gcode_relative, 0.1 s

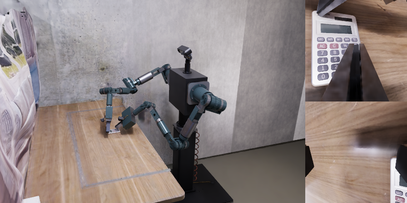R 648 54 43, 18 49 -85, -6 -86 -51, 80. L 572 -6 32, 67 -35 -65, -14 -93 34, 0. Base. Camera 851 1754 867, -28 -90 -34, -96 30 0

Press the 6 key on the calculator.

T2 G91 G1 X-1.7 Y-0.3 Z0.2 A-0.1 B0.0 C-0.1 S0.0
